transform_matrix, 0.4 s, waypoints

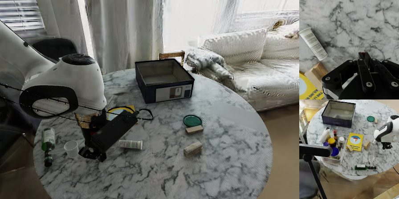R 445 -166 67, 0 -2 -100, -100 -3 0, 11. Camera 224 -512 566, 67 47 -57, 58 -82 1
matrix: 0.032 -0.999 0.001 0.445 -0.999 -0.032 -0.024 -0.166 0.024 0.000 -1.000 0.067; gripper: 0.011

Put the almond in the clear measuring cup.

matrix: 0.017 -1.000 0.002 0.420 -1.000 -0.017 -0.005 -0.037 0.005 -0.002 -1.000 0.098; gripper: 0.000
